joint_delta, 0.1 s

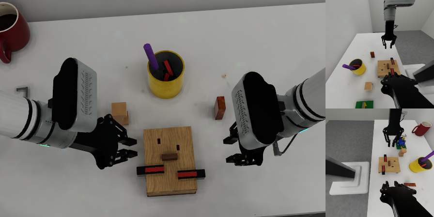R joints 39 90 58 87 70 -73 -228, 300 -109 113, 1 37 -93, 100 -2 0, 28. L joints -33 -93 -62 -70 -92 64 257, 315 74 127, -2 -63 -77, -100 3 0, 15. Camera 101 35 795, 39 -4 -92, -9 -100 0

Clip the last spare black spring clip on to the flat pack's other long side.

done
